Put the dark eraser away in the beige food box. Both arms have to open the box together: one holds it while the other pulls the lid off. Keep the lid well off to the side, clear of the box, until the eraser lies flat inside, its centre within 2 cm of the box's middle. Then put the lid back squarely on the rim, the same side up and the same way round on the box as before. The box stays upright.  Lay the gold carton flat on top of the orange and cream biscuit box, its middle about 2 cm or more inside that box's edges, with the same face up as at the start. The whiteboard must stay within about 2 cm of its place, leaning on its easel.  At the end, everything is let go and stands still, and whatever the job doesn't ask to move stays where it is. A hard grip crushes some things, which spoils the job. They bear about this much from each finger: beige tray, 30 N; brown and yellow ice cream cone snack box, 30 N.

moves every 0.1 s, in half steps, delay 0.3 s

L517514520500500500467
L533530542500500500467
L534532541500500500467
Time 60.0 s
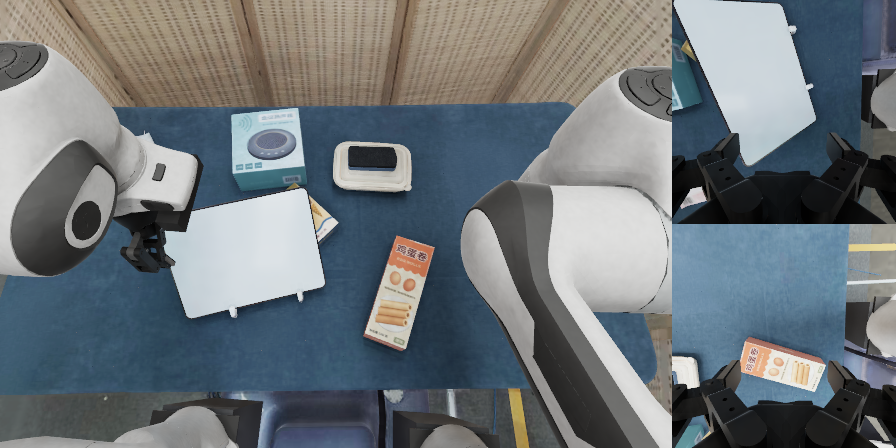C568 R559635292503600497495497400085e552548177 L438635302501600498489498401085e427548186

L547544552496498500483
L556548561
L563552571
L552542557
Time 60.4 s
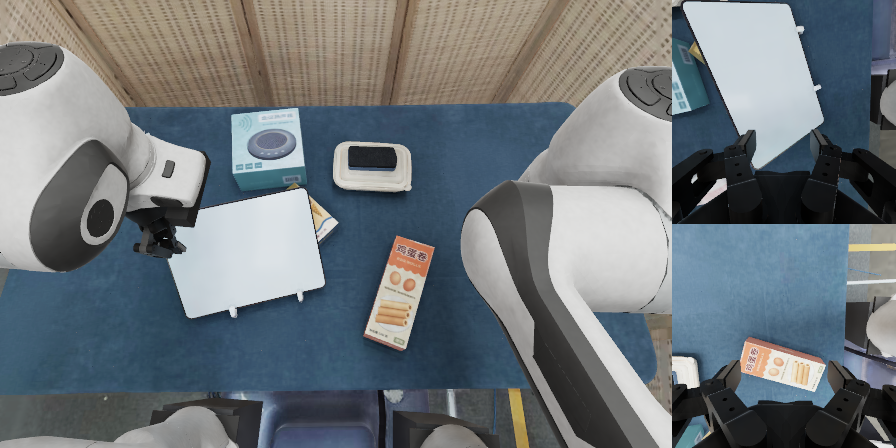C568 R559635292503600497495497400085e552548177 L440638306500600500488500401053e427546190

L555538559
L558532565
L565530574
L554524558
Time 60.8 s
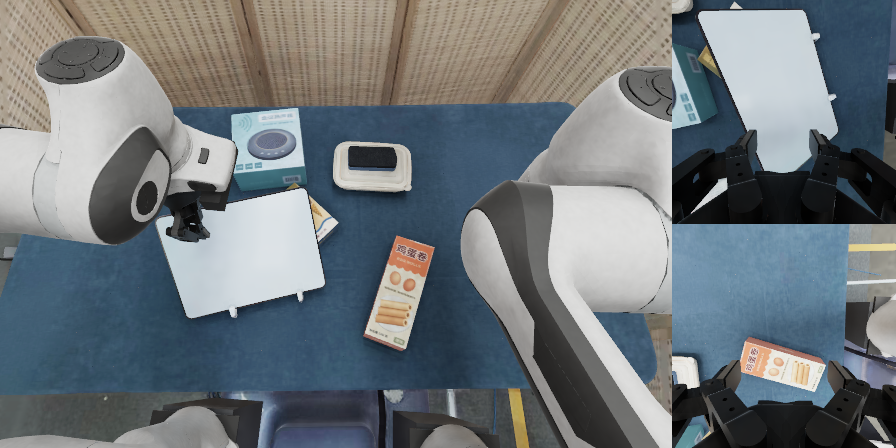C568 R559635292503600497495497400085e552548177 L447643313500600500488500401052e429543202

L559522562497496499500
L562520567
L568516575
L555514559
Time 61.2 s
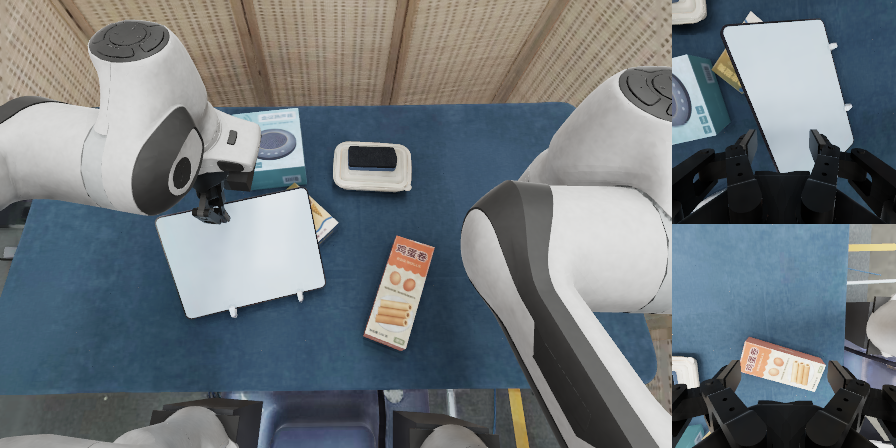C568 R559635292503600497495497400085e552548177 L453646322500600500488500401052e431541214

L555516564
L558516569
L563514578
L550514562
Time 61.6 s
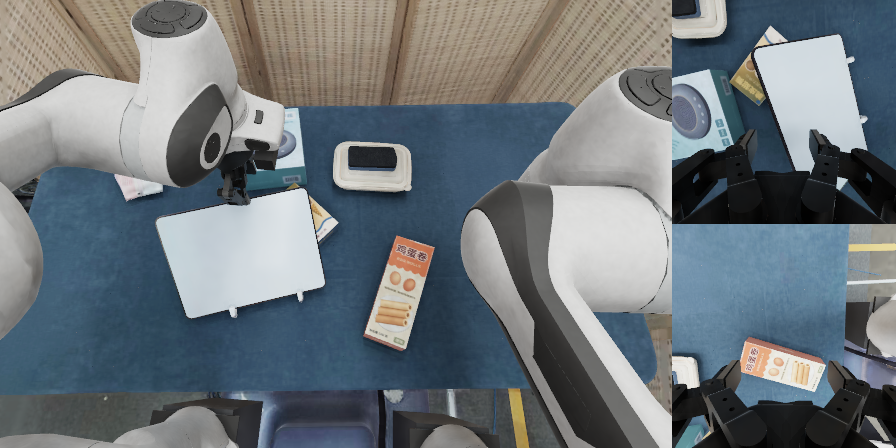C568 R559635292503600497495497400085e552548177 L461647331500600500489500401052e433540224

L552516566
L551516568
L558512578
L546512559
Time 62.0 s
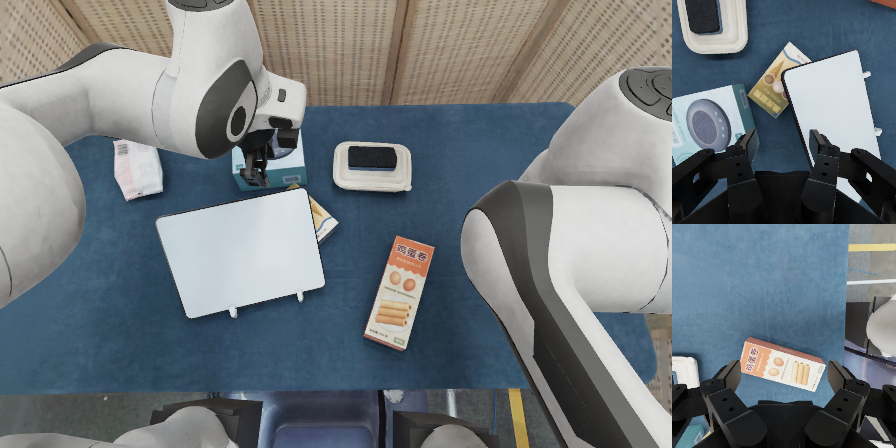C568 R559635292503600497495497400085e552548177 L469648340502600500489500401052e435542234

L548514563497498504500
L549514565
L555512573
L544510556496498505500
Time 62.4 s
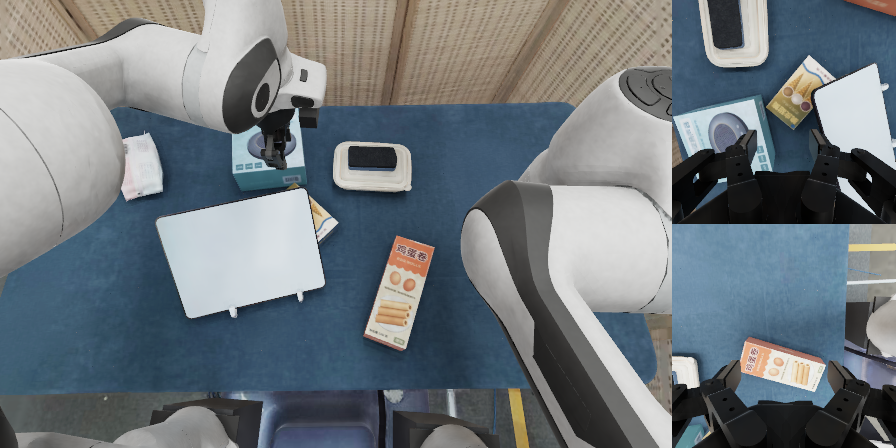C568 R559635292503600497495497400085e552548177 L475648348502600501490501401052e437544242

L546522559496498505500
L548532563496498506500
L554538571496498506500
L552560566496498505500
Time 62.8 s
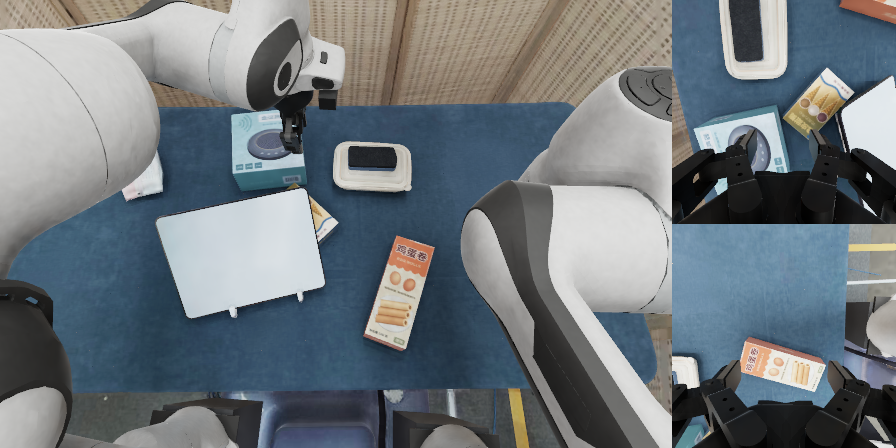C568 R559635292503600497495497400085e552548177 L482649357503600501490501401052e439547251

L545578558
L537592551
L524600537
L517604529
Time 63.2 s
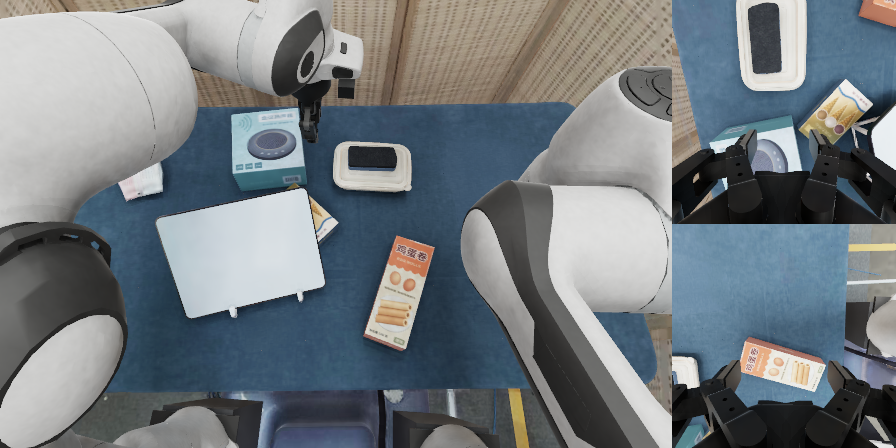C568 R559635292503600497495497400085e552548177 L490654366502600501490501400052e443553262

L510600520
L505574513
L503562510
L500552509505498504500
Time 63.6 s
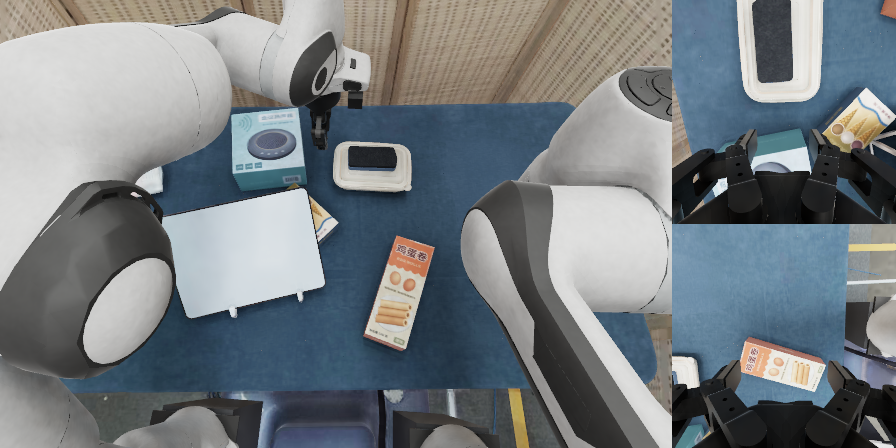C568 R559635292503600497495497400085e552548177 L493668370502600499490499400052e445560271

L500548509505498504500
L500546504503498505500
L499542503
L498538501
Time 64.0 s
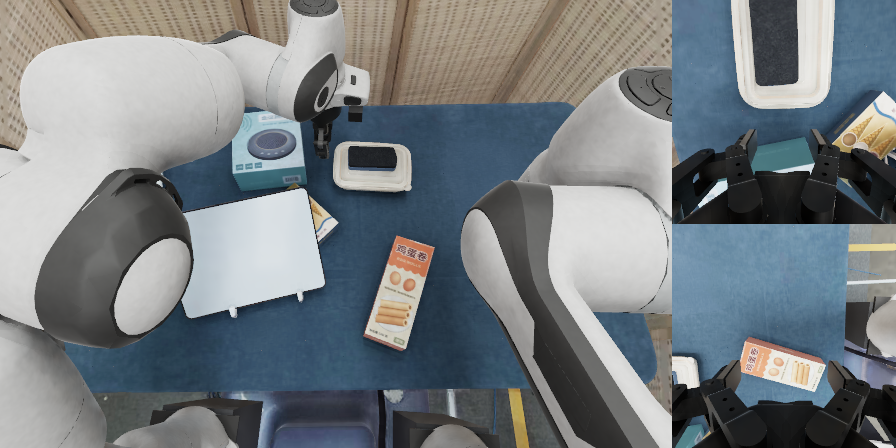C568 R559635292503600497495497400085e552548177 L494677371502600499490499400052e446563275

L499534503
L497532504
L497530504
L497530504
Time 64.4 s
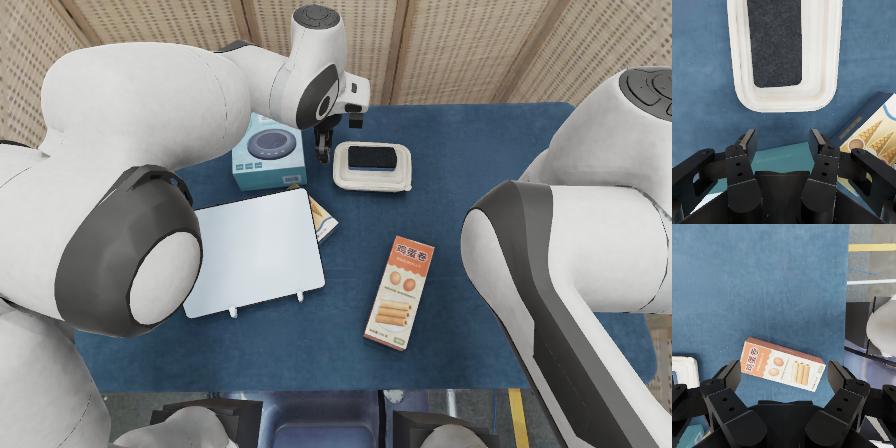C568 R559635292503600497495497400085e552548177 L494681371502600499491499400052e447565277

L497526504
L499520503
L499516503
L499512503
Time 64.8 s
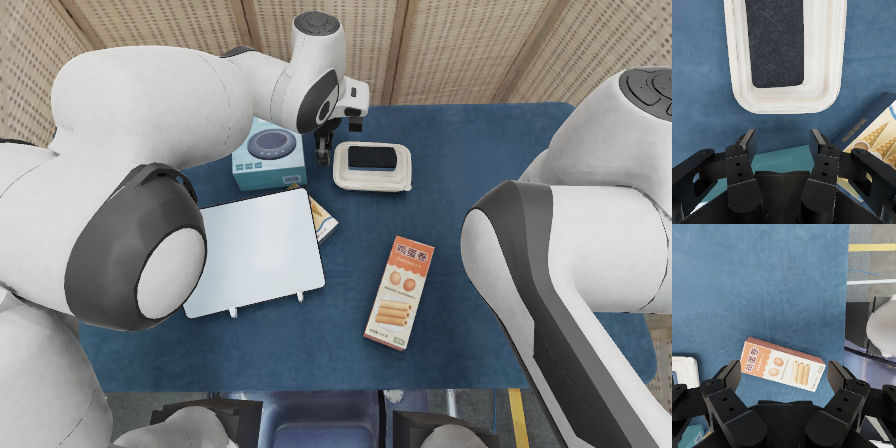C568 R559635292503600497495497400085e552548177 L494684371502600499491499400052e448566278

L499512503
L498510501
L500508500
L498504501
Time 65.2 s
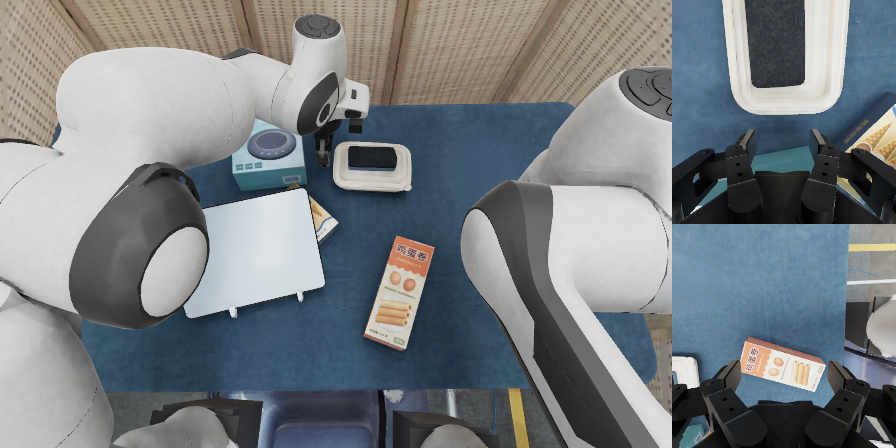C568 R559635292503600497495497400085e552548177 L494685372501600499491499400052e448567278

hold
hold
hold
hold
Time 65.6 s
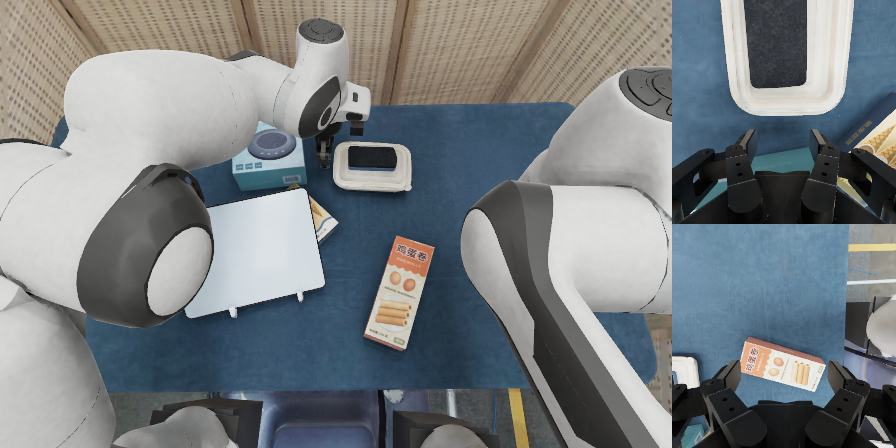C568 R559635292503600497495497400085e552548177 L494687372500600500491500400052e448567279

hold
R503512514496510505460 L499510494
R506524529490518512460 L498524487500498500500
R510542549483530520460 L498546487
R513558570477538525460 L498568487
R516568584474544529470 L499558489
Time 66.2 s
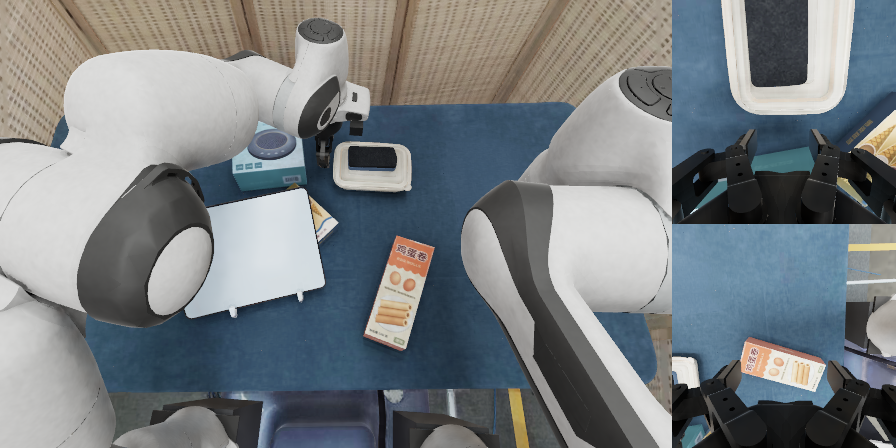C568 R559635292503600497495497400084e552548177 L494687372500600500491500400052e448567279

R517574590470546529480 L499540494
R515574591470546529494 L511518495
R515572591470546529500 L521502496
R514570589472546528500 L541494497
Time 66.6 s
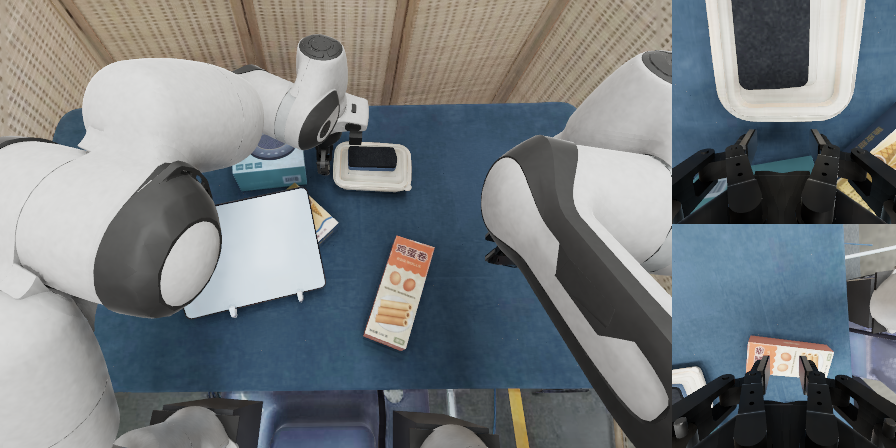C568 R560641298490599490478488403027e554543191 L494694371500600500492500400052e449570281

R514566588472546528500 L556496496
R513564583472546528500 L568498497
R513562581470546529500 L572502496
R514562580471544531500 L571504497
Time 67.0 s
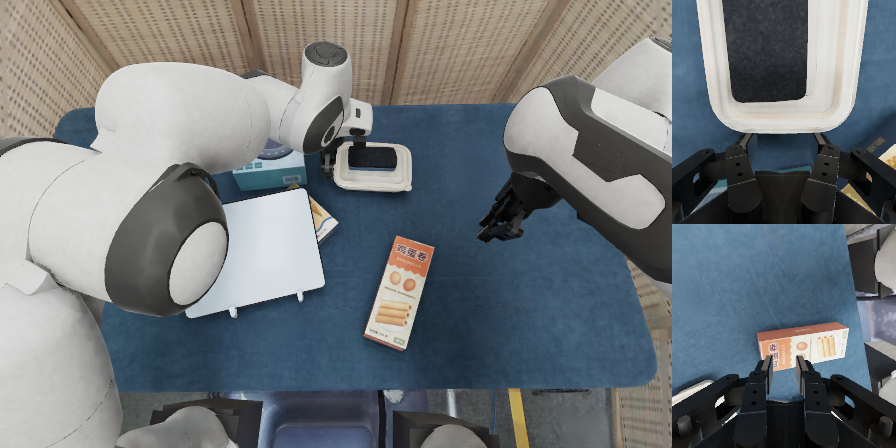C568 R562650310473595482460472413024e557541215 L497696370500600500492500400052e451571281

R514562580471544531500 L569506498
R514562580471544531500 L546506499
R514562580471544531500 L525506501
R513562581471544531500 L506504504
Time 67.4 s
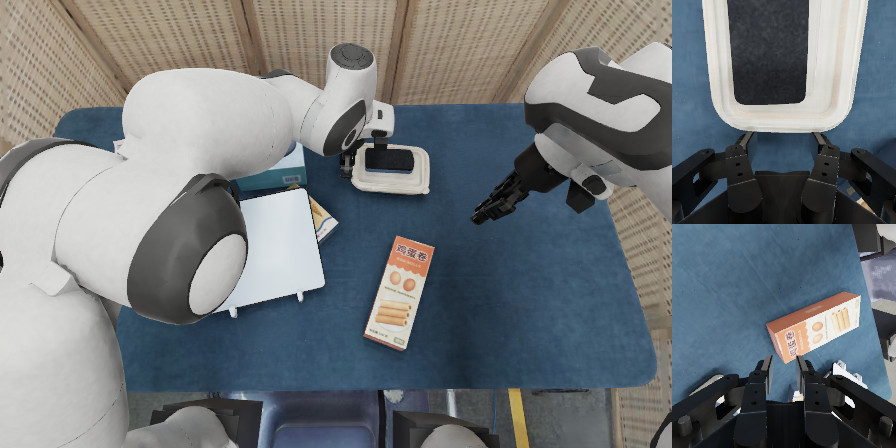C568 R564659321456588480447457427024e561544234 L508695369500600501492502400052e455573281

R513562583473542530500 L497502504
R515562582473542530500 L483494502
R515562582473542530500 L474486502
R515562582472542533500 L476458501
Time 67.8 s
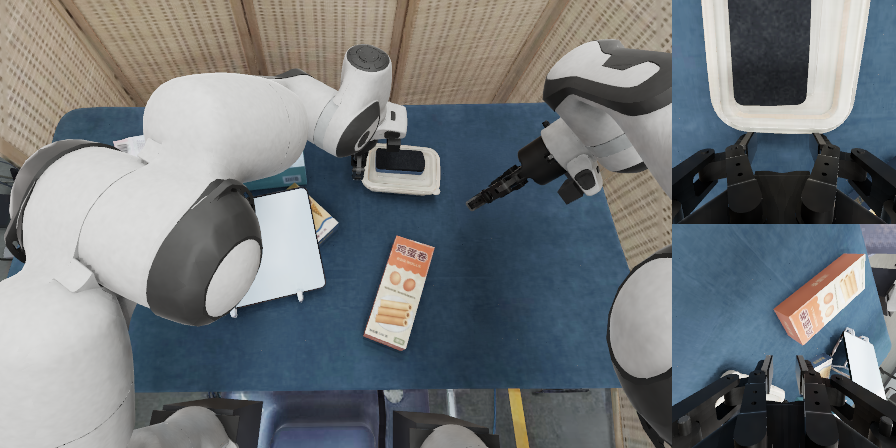C568 R566667331440578482440441446024e566551251 L513696369500600501492501400052e457575281

R515562582472544533500 L483430498
R514560580474542532500 L512414492499502498524
R513558579474538529500 L542408485499504498524
R508544563481530523500 L549426482498504496524
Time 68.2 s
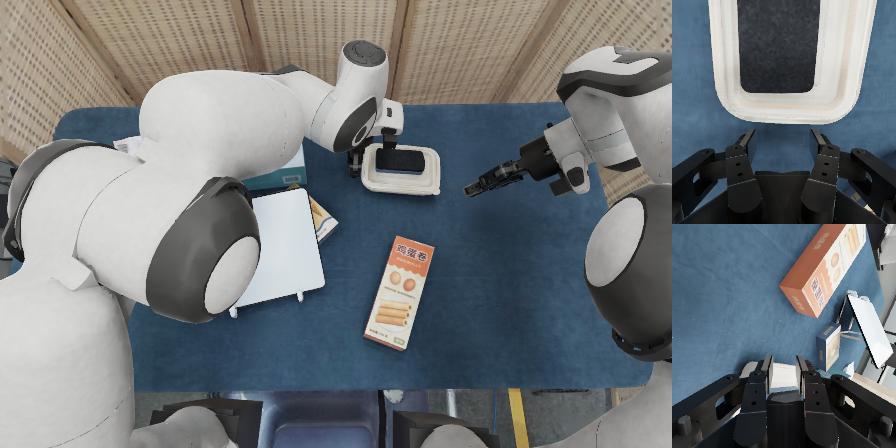C568 R568675342427567488439428468024e572561264 L510694370499600501493501400052e457574281

R505538558484526522500 L568444479496502497511
R503532555484524522500 L578458478
R504528552484524522500 L585466481
R504524543488520520500 L573474485
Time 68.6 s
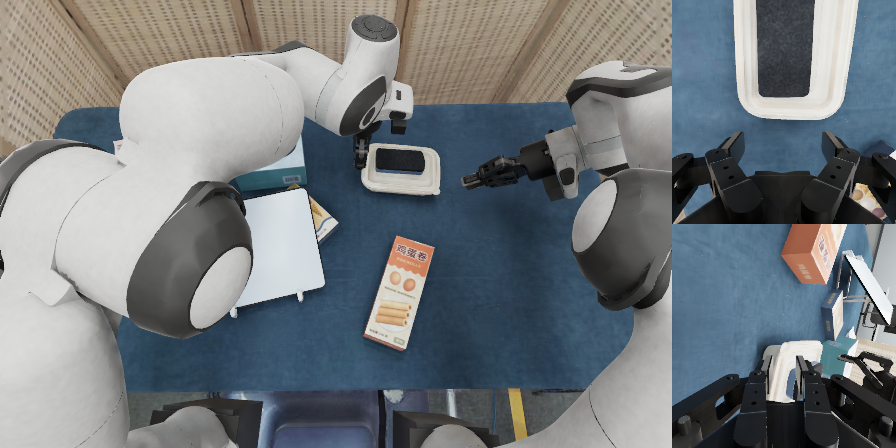C568 R571683351418557496443419487024e578572272 L514683371499600502492502400076e457571279

R494524532492514515500 L567480490
R485522523493510513500 L560486494
R478520518494508510500 L554490495
R477516516496506509500 L547490496
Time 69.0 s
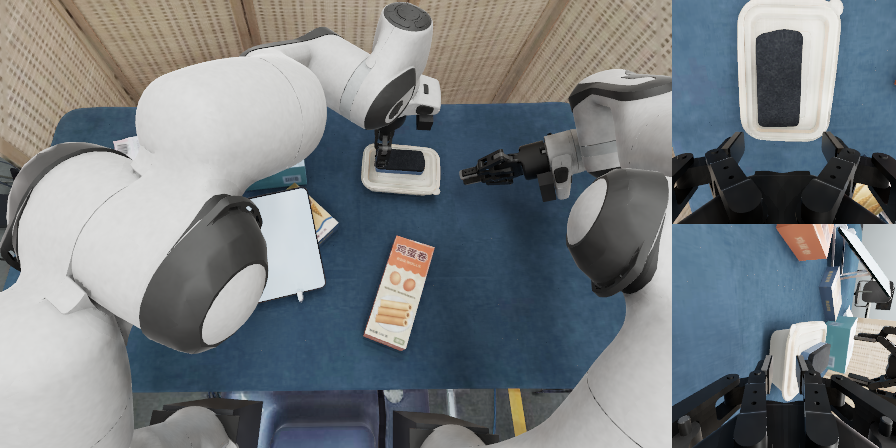C568 R572687357414552502448414497024e581578276 L525677368499600502492502400076e460571277

R481516516496506506500 L542492494
R486516516496506506500 L536492495
R488516515497506504500 L532492492
R488518515497506504500 L530494493
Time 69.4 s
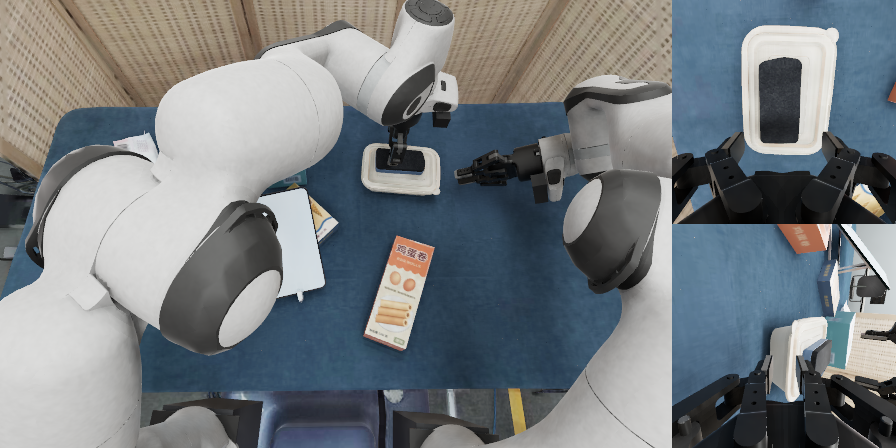C568 R569689359413549503451413500024e581580277 L531675368499600501492501400076e463574278

R488518515497506504500 L529494492
R488520515497506504500 L529494492
R489518514496506502500 L525496492
R492516515 L519496493
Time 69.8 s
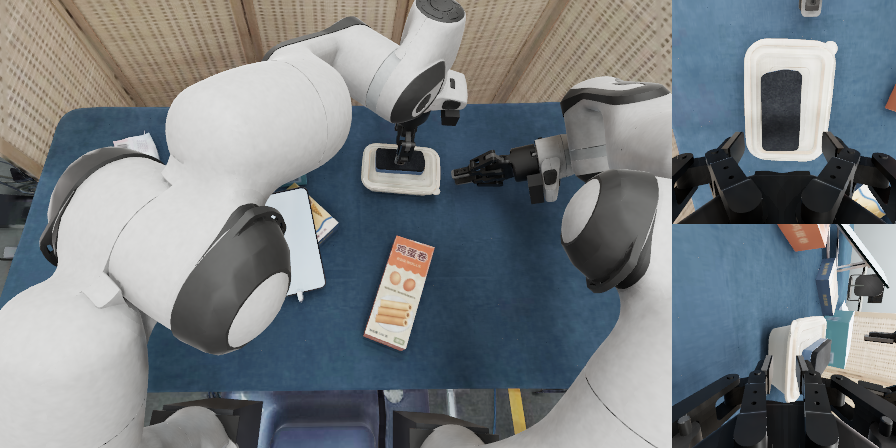C568 R568690359412548503452412500024e581581277 L535673368499600501492501400076e465575278

R494514514 L514498493
R496512513 L512498494
R496512513 L510500493
R496512513 L510500493
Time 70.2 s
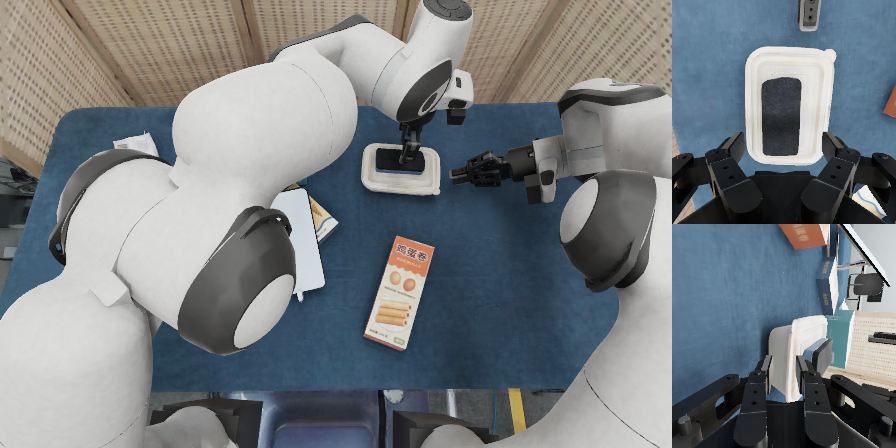C568 R567691359412547503453412501024e581581278 L537673368499600501492501400076e465576278

R497512511 L510500493
R497510508 L508500494
R498506505 L505500497
R499502503
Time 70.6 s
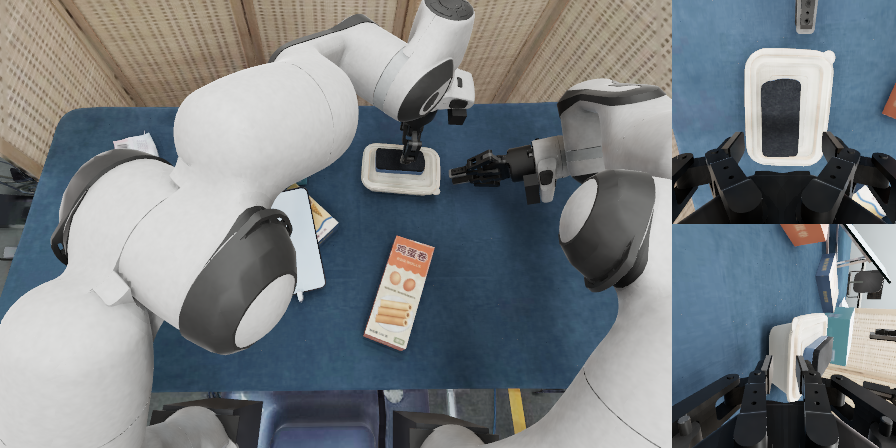C568 R567691360412547505453412502024e581582278 L537673368499600501492501400076e466576278

hold
hold
hold
hold
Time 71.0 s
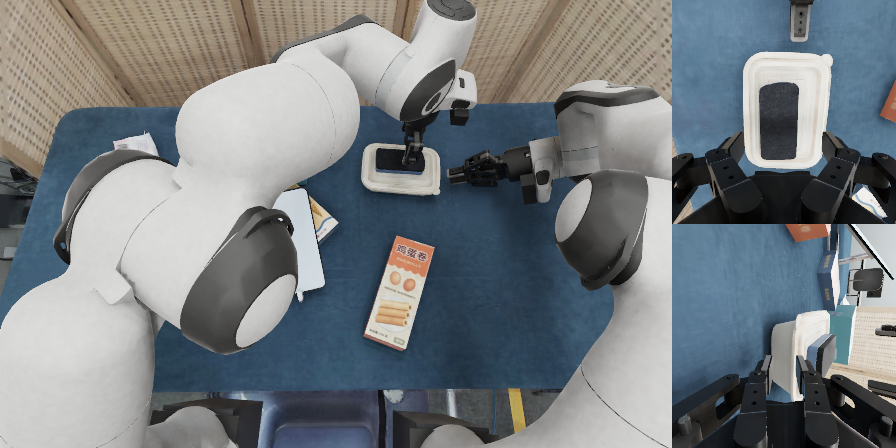C568 R566693361412547505453412503024e581583279 L538673367499600500492500400076e466576278

hold
hold
hold
L497526504500504500500
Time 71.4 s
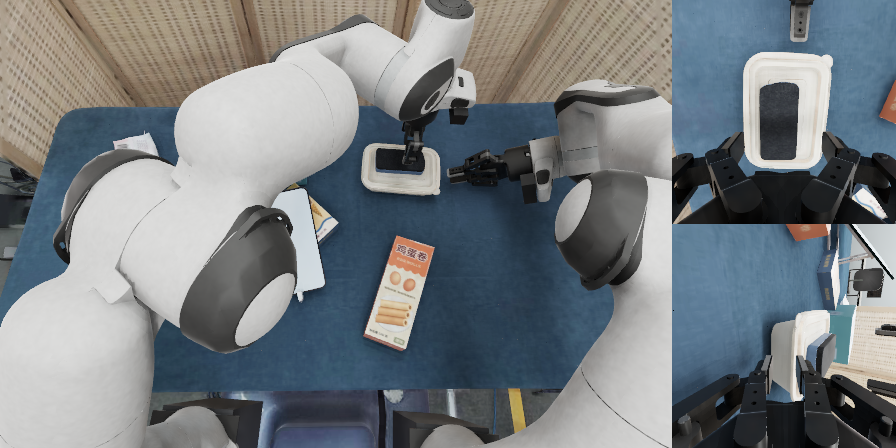C568 R566693361412547505453412503024e581583279 L538673367500600500493500400076e466577278

L496548509
L495552512
L497558513
L500552513504504498500
L502544513506506499500
L502536513506506499500
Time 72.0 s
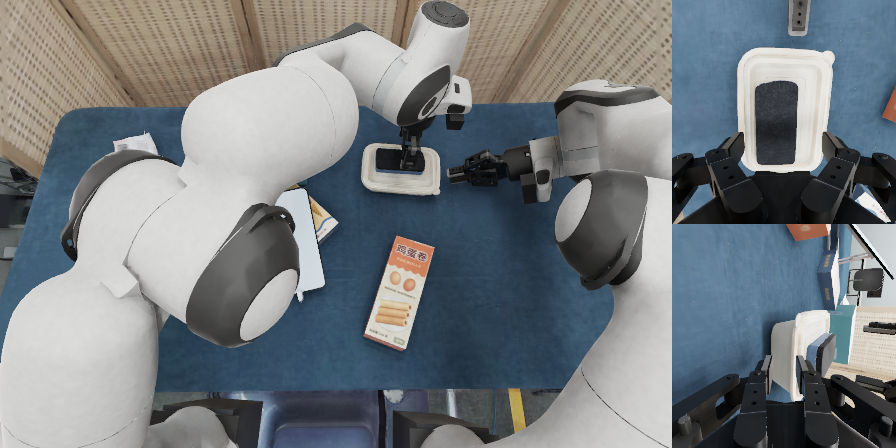C568 R566693361412547505453412503024e581583279 L537678367500600498493498400076e466579280

L502526513506504499500
L499522512506504499500
L499520512507504501500
L498520510505504502500
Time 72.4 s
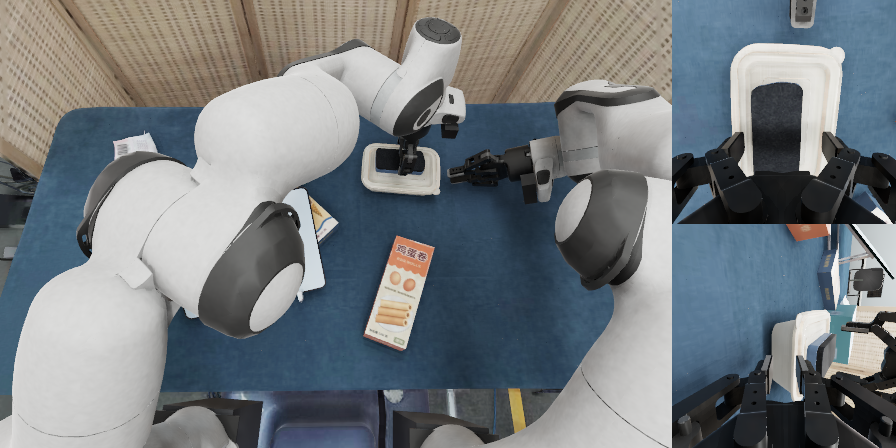C568 R567693361412547505453412503024e581583279 L538685367500600498492498400076e467582281

L497520511505504502500
L497520513507504501500
L498514514507504501500
L497508513507504501500
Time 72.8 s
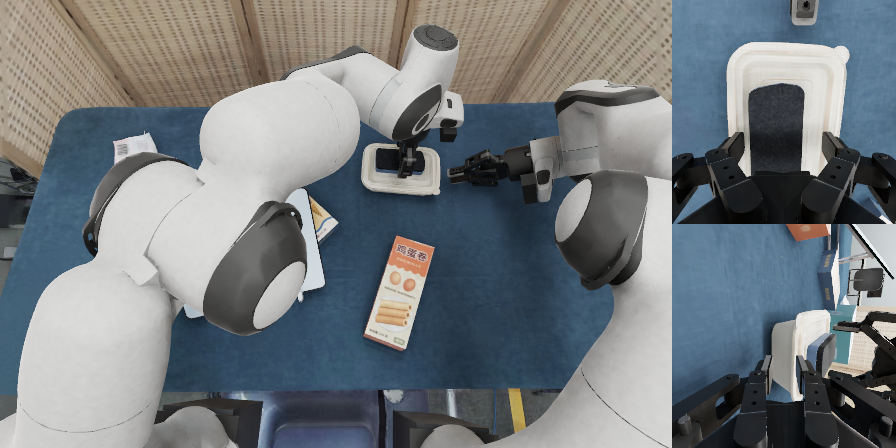C568 R567693361412547505453412503024e581583279 L538688367501600497492497400076e467583282

L497504513507504501500
L497500513507504501500
L497500513507504501460
L497500513507504501460
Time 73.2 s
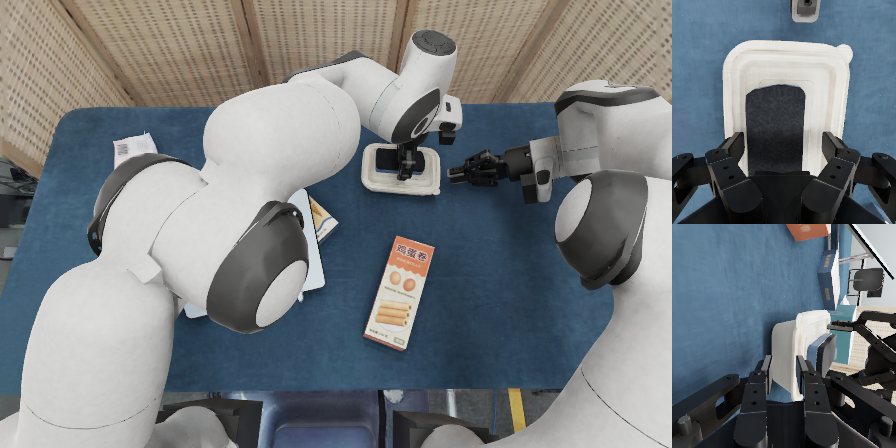C568 R567693361412547505453412503024e581583279 L538690367501600497492497400076e467584282

L496502509505504502460
L494502505504504503460
L495504503504502503460
L496504502502502504460
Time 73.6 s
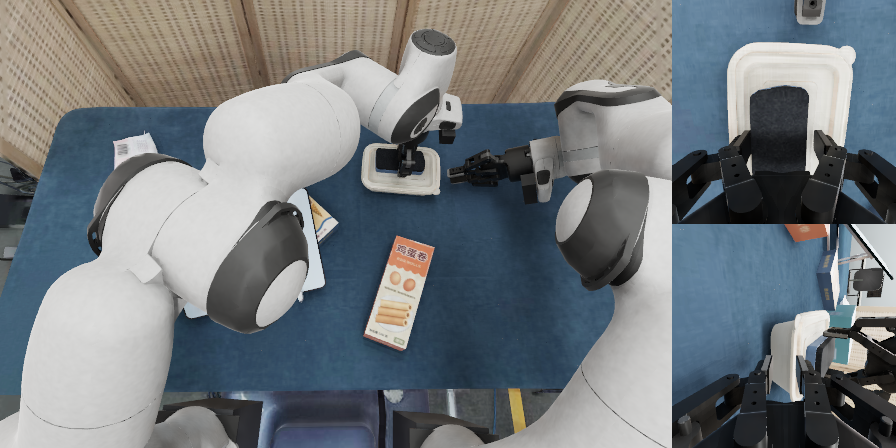C568 R566692361412547505453412503024e581583279 L538690368502600499492499400055e467584283

L496504500502502504460
L496504500
L496504500
L496504500
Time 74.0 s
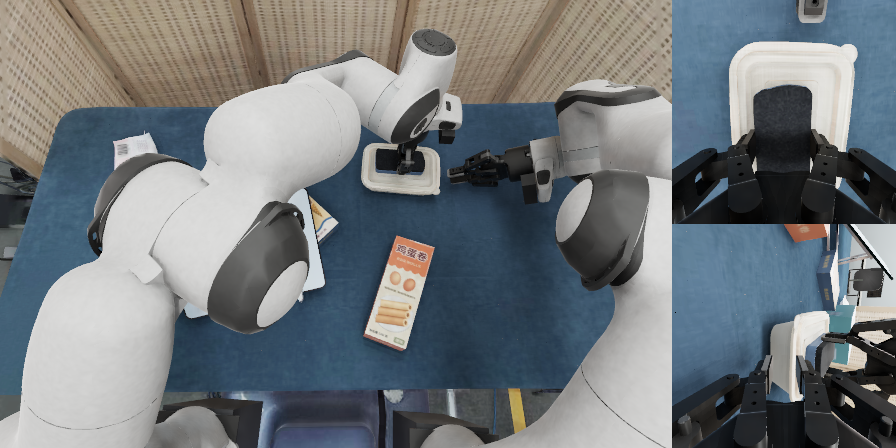C568 R566692361412547505453412503024e581583279 L538690368501600500491500400049e467584282

L496504500
L496504500
L496504500
L496504500
L496504500
L496504500
L496504500
L496504500
L496504500
L496504500
L496504500
L497504499
L497504499
L497504499
L497492499
L497482499
L489466505
L482450514
L465450533
L455452548
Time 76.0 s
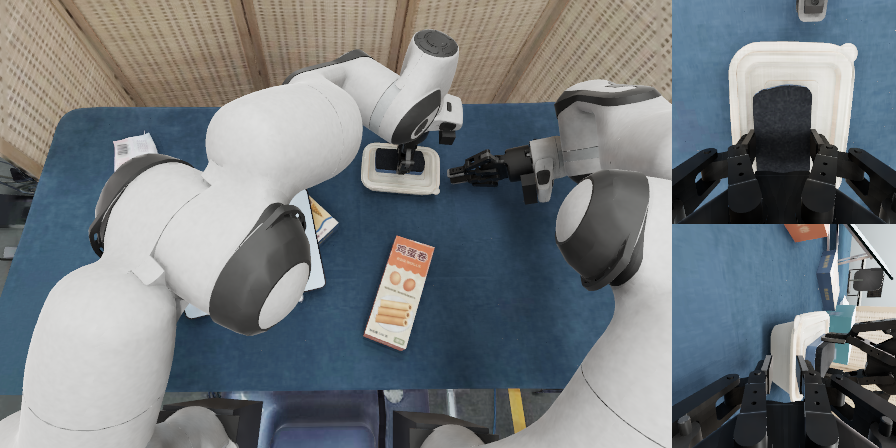C568 R566692361412547505453412503024e581583279 L538690369500600500490501401049e468584282

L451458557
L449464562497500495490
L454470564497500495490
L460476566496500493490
